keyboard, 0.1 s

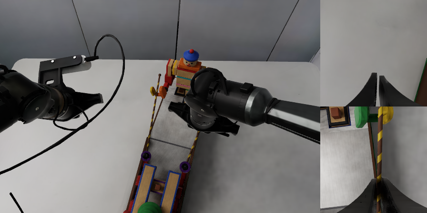R 107 521 315, 12 95 29, 91 0 -41, 4. L -204 466 329, 2 86 51, 98 -13 18, 0. Camera 665, 0 81 58, 100 0 0

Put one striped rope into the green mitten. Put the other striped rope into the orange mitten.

R> f3 w1 x4
